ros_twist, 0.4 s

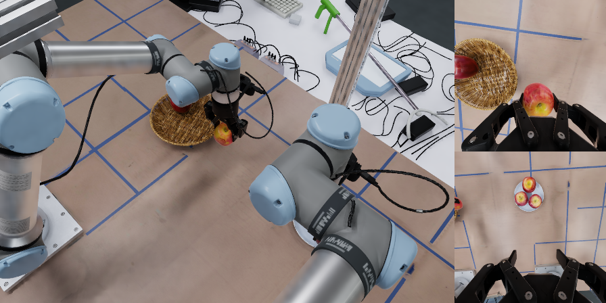R 444 -234 324, -5 -2 -100, -4 -100 2, 88. L 607 150 123, 0 -1 -100, 15 -99 1, 64. Camera 96 -366 1087, 40 40 -83, 71 -71 0

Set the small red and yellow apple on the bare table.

right_twist: {linear: {x: 0.000, y: 0.000, z: 0.000}, angular: {x: 0.00, y: 0.00, z: 0.00}}
right_gripper: {position: 0.088}
left_twist: {linear: {x: 0.027, y: -0.168, z: -0.119}, angular: {x: 0.00, y: 0.00, z: 0.00}}
left_gripper: {position: 0.023}
